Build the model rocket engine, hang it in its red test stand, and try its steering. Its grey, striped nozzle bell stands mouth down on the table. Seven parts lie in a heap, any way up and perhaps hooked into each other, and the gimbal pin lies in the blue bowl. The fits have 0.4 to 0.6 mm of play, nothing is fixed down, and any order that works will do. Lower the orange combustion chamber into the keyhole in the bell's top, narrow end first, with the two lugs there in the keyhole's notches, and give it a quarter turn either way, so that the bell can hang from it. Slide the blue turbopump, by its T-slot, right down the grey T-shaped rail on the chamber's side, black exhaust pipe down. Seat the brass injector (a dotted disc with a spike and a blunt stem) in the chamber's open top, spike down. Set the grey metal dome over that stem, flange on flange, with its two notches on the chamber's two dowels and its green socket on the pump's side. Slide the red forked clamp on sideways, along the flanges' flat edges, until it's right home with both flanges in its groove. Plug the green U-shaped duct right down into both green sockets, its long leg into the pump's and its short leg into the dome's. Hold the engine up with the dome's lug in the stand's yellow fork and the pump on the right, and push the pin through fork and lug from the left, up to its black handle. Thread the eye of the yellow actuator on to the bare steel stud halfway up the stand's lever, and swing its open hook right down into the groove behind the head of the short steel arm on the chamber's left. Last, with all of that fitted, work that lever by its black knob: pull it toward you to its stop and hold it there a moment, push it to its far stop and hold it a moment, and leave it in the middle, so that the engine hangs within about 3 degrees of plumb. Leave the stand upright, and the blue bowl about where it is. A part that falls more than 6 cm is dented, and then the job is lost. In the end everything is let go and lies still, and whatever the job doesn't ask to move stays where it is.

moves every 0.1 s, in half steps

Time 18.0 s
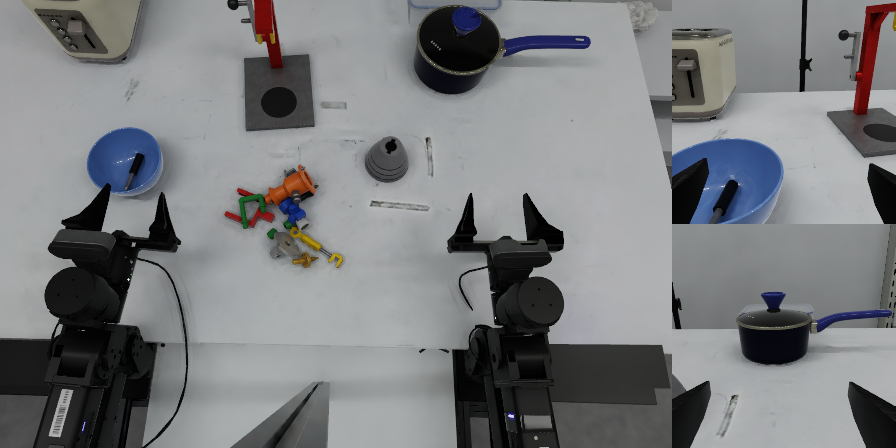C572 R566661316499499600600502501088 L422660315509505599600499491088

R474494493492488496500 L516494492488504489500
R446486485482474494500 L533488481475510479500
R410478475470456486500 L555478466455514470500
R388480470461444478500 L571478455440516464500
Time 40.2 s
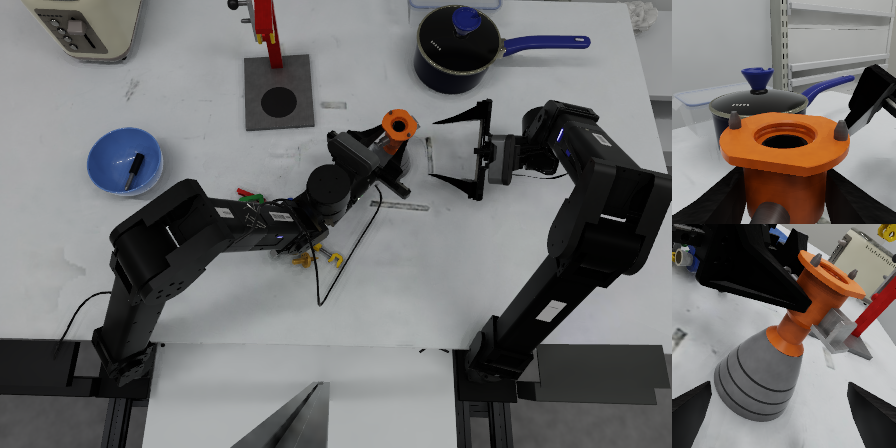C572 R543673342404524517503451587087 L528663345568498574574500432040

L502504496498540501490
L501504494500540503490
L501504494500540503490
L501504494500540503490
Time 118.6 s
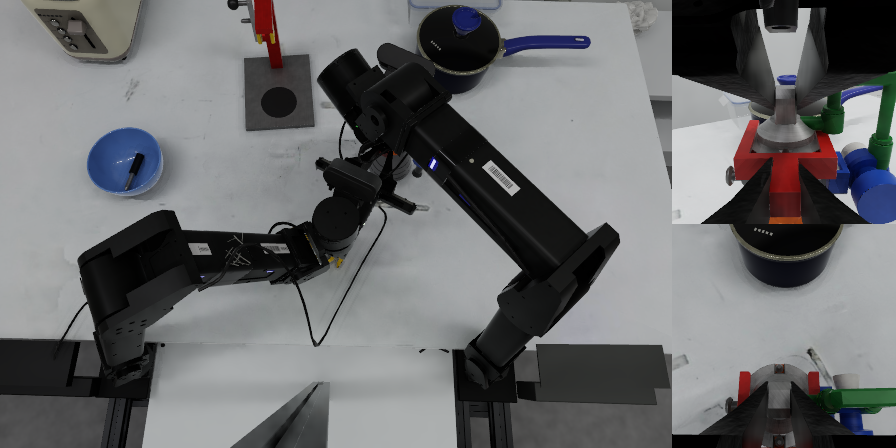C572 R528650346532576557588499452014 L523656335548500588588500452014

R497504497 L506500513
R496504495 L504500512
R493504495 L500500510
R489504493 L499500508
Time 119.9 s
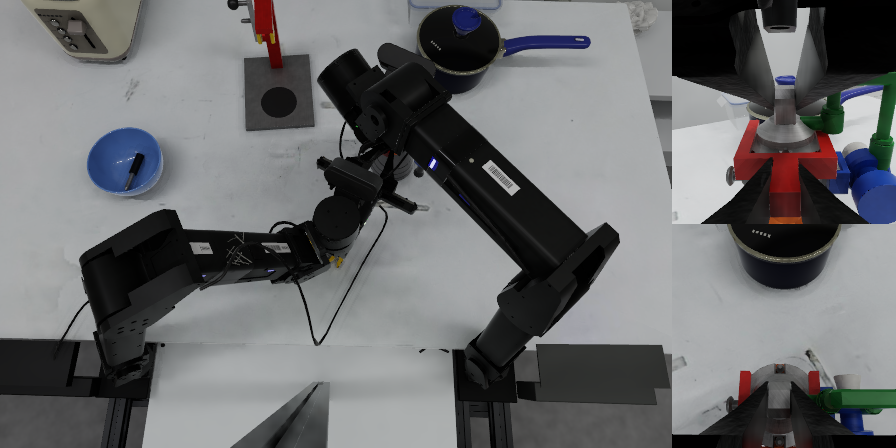C572 R528650346533576557587498451014 L523656335548500588588499452014

hold
R498502501498498501514 L498500501500498503514
R500502500498500501511 L498500501500498503511
R503500503500500500508 L498500501501500502508
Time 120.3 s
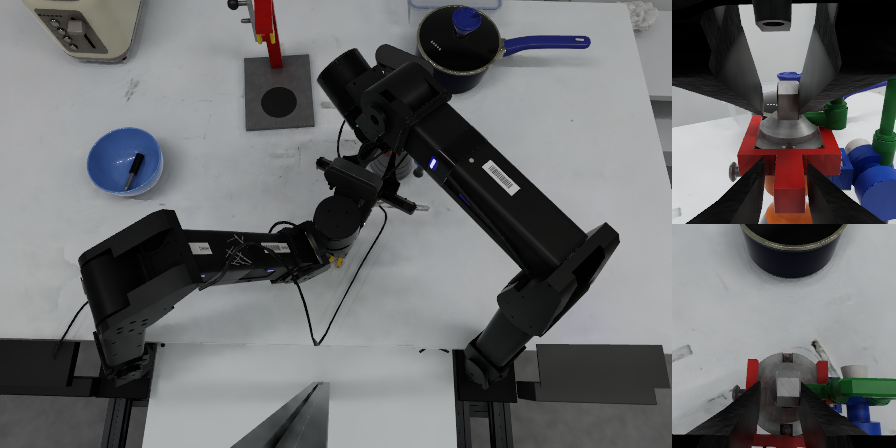C572 R527651345529578555588500453024 L523656335548501588588500452024

R511494507505502496500 L500496500
R509494505505502496500 L502496499
R509496505505502496500
R508496504
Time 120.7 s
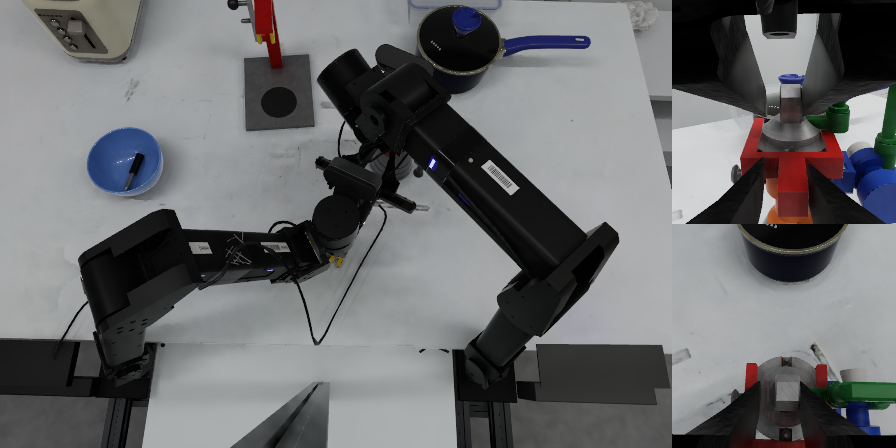C572 R527651346531577556588499453024 L522656336547500588588500453024

R506496501
R498480488 L493500482
R491466476 L485500466
R485460469 L475498456
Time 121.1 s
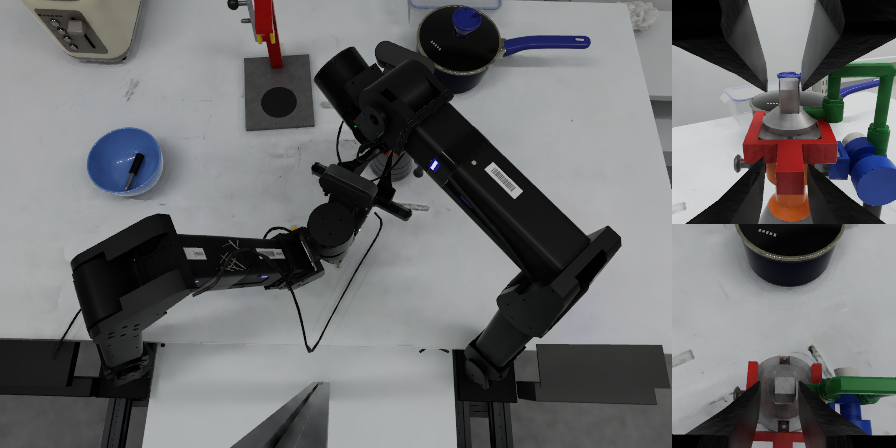C572 R526647343531576557588499453024 L521656331549500587587501451024

R485462466 L471498452
R497484471502498499514 L435494468493500511536
R509506472505492496514 L401490483488500520536
R512514467513484497508 L377490495482500528523
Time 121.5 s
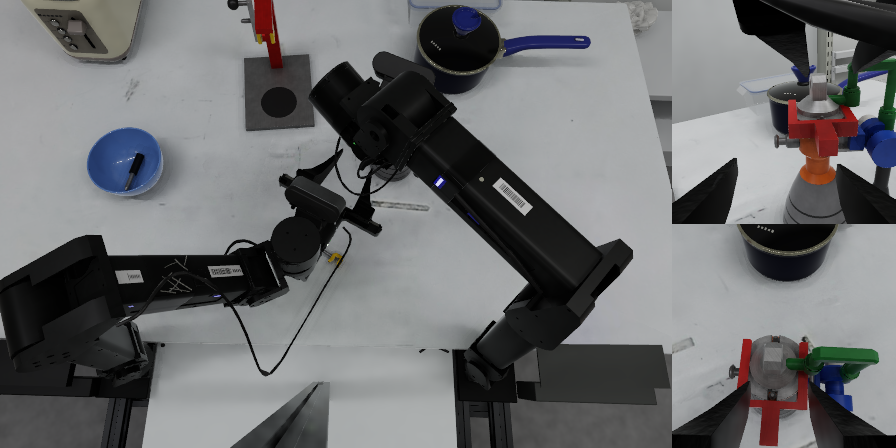C572 R527645337530575559590498456038 L506653325548507587587505452057

R512510461520478499500 L371502494477502532505
R514514457527474499500 L368506494471500534500
R515518455532470498500 L369508491470496532500
R513520456536468497500 L367510489464492529500
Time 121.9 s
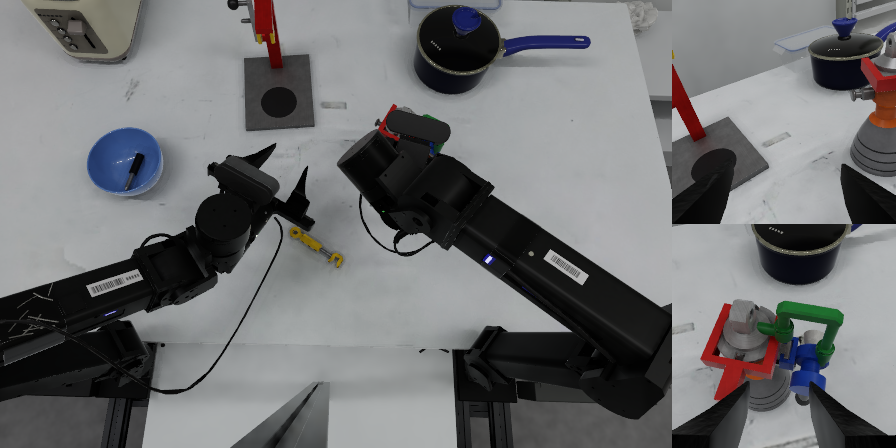C572 R531650327520564574596502473038 L480650325543529586587514452059

R511520457542466497500 L363512487460488527500
R507522464546470496500 L362506489456482523500
R502524470547474495500 L362504486457478520500
R495522484545482495500 L361504484455470514500
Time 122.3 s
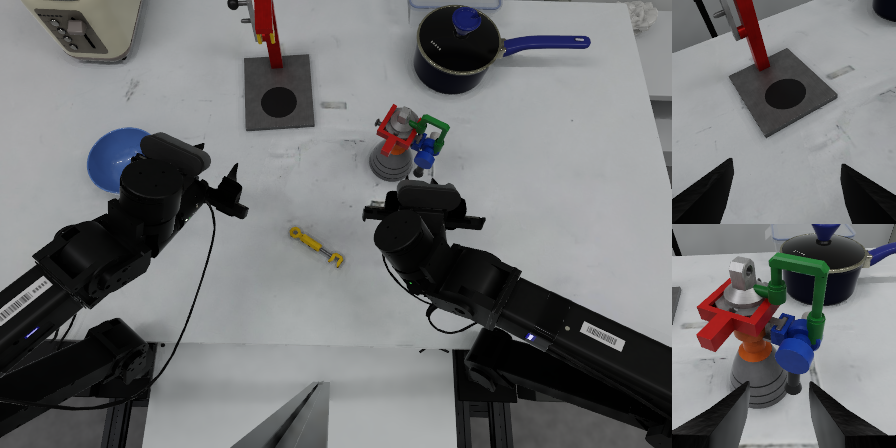C572 R534657319507541591600501492038 L453649324526554580591514461059

R491516492542488497500 L362502483452466508500
R487512503536496499500 L361498482453458499500
R485510510531500500500 L363498480452454495500
R481508515527504501500 L376498480456452490500
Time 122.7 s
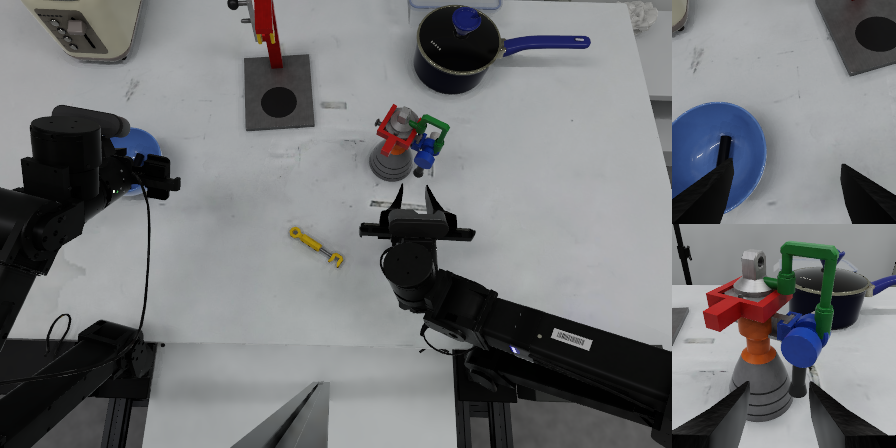C572 R532663320507521597600498494038 L426647323504576565599507487059

R481508518524508501500 L384496481460452486500
R481508521523510502500 L414496483470462486500
R481508524521512504500 L437496486480472488500
R478508530519514505500 L471498490490486490500
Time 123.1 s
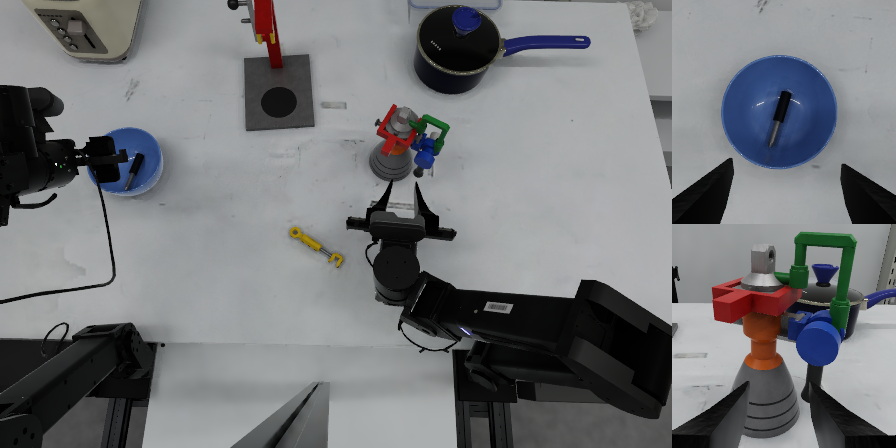C572 R529667324515509598599496485038 L409647321496586551599499510059

R478508536518516503500 L491498495496494495500
R476510543515518503500 L503498497
R475512549514520504500 L502496499
R489506550510512502500
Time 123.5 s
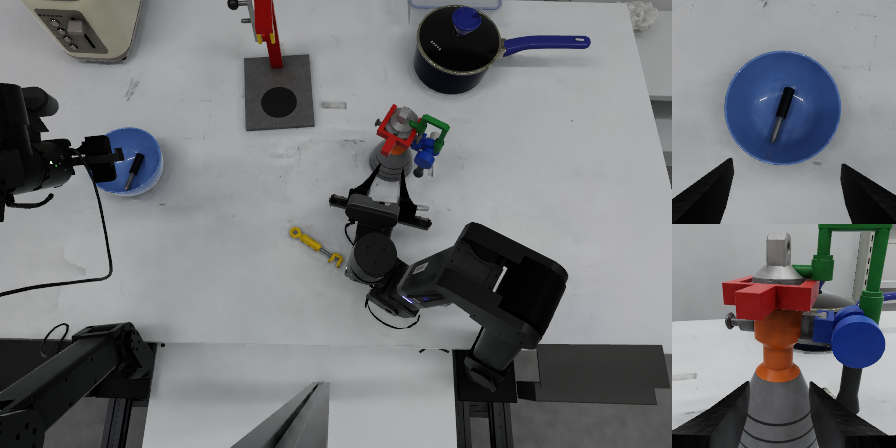C572 R525670333528501596596499472038 L409647321496587550599498511059

R504500549506504501500
R501498530
R492502512502494499500
R490502503500494500500
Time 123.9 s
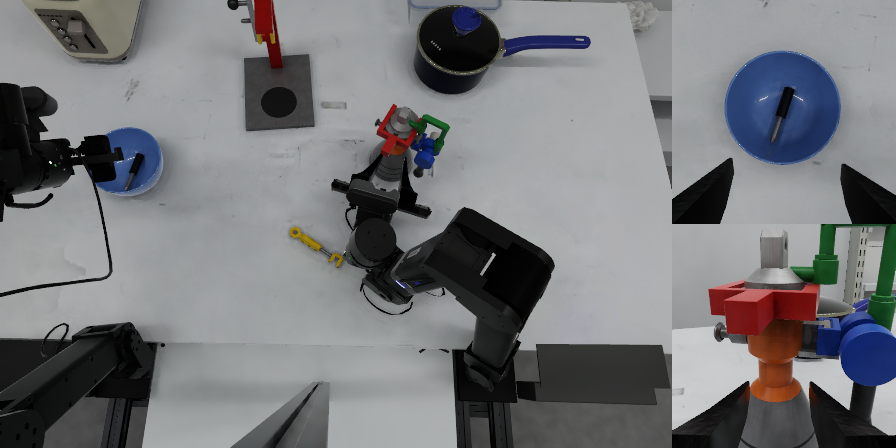C572 R527670337531500595595500469038 L409646321496587550599498512059

R491500502500494500500
R491500502500494500500
R493498501500494500500
R496500501
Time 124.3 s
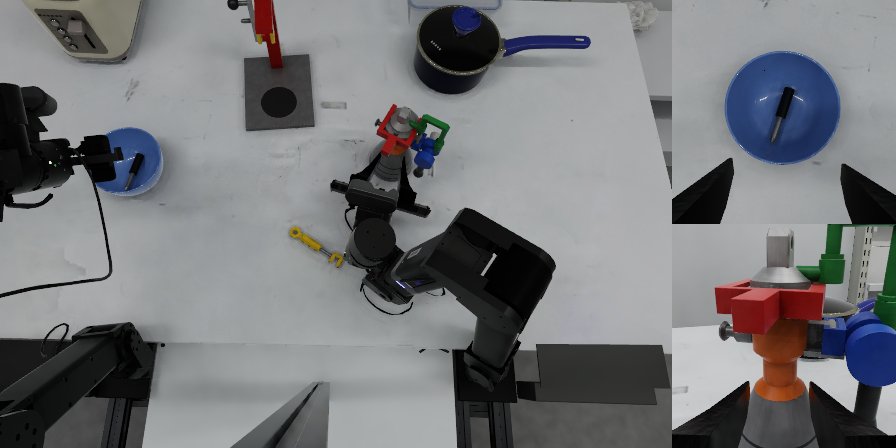C572 R526670338530500595595499470038 L409646321496587550599498512059

hold
hold
hold
hold
